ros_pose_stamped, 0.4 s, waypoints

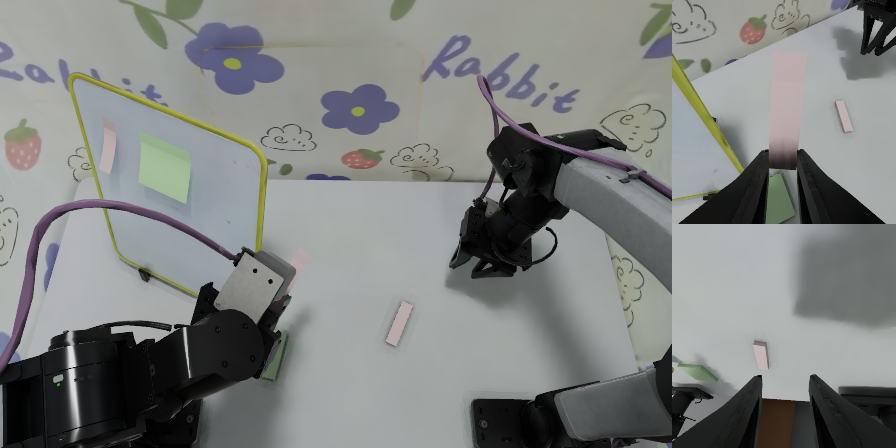R 228 -202 96, -27 31 -91, -38 -90 -20, 33. L 151 78 206, 57 -42 -70, -55 -83 5, 19. Camera 48 -5 710, 38 1 -93, 2 -100 -1
right_pose: {position: {x: 0.2277, y: -0.2020, z: 0.0960}, orientation: {x: -0.962, y: 0.176, z: 0.163, w: 0.132}}
right_gripper: {position: 0.0331}
left_pose: {position: {x: 0.1510, y: 0.0775, z: 0.2065}, orientation: {x: 0.885, y: -0.257, z: 0.363, w: 0.133}}
left_gripper: {position: 0.0191}

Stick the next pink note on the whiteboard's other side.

right_pose: {position: {x: 0.2275, y: -0.2020, z: 0.0961}, orientation: {x: -0.962, y: 0.176, z: 0.163, w: 0.132}}
right_gripper: {position: 0.0342}
left_pose: {position: {x: 0.2036, y: 0.1471, z: 0.2514}, orientation: {x: 0.809, y: -0.206, z: 0.534, w: 0.134}}
left_gripper: {position: 0.0181}
